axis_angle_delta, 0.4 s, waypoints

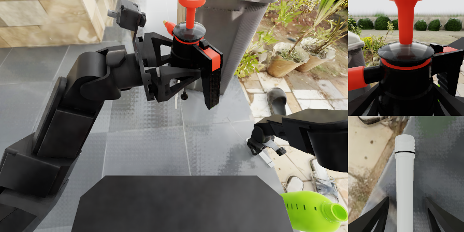R 455 -392 16, -32 -20 -93, -54 84 0, 53. L 450 -4 558, 22 -97 0, -97 -22 1, 66. Base. Camera 218 25 756, 50 0 -86, 0 -100 0

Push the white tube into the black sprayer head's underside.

right position: 0.2 0.0 0.0; rotation: -0.28 -0.64 -0.72 0.2; gripper: 4.5
left position: 0.0 0.0 0.0; rotation: -0.14 0.91 0.40 0.5; gripper: 5.6
base: 0.0 0.0 0.0
